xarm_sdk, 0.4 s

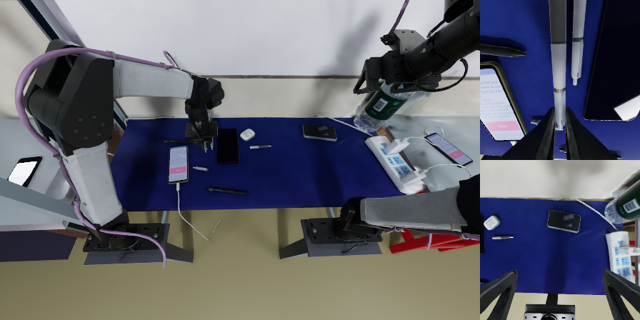R 274 -350 302, 44 2 -90, 3 -100 -1, 90. L 300 107 51, -3 1 -100, 7 -100 -1, 10. Camera -87 -1 563, 53 -3 -85, -3 -100 1
right.set_servo_cartesian([274.4, -349.9, 302.5, -179.3, -26.4, 1.2])
right.set_gripper_position(850)
left.set_servo_cartesian([300.5, 106.6, 51.5, -179.6, 1.8, 4.0])
left.set_gripper_position(94)

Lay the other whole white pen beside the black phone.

right.set_servo_cartesian([274.3, -349.8, 302.6, -179.3, -26.5, 1.2])
left.set_servo_cartesian([304.8, 101.0, 50.5, -179.7, 0.8, 4.7])
left.set_gripper_position(0)
